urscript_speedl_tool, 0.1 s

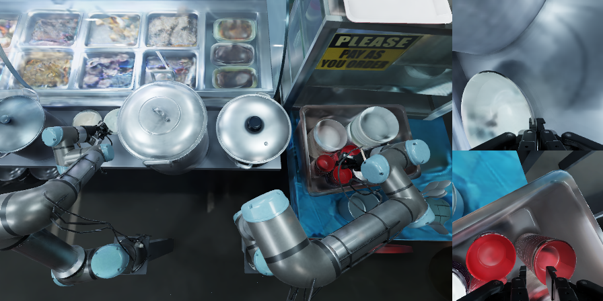R 477 986 250, -29 95 12, -89 -31 34, 27. L -587 1174 467, 28 87 40, -49 49 -72, 4. Camera 1242, 0 95 30, 100 0 0

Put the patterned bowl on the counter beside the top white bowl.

speedl(in_tool([-0.001, 0.002, 0.011, 0.00, 0.00, 0.00]), a=5) # right
rq_move(177) # right
speedl(in_tool([0.000, 0.000, 0.000, 0.00, 0.00, 0.00]), a=5) # left
rq_move(254) # left
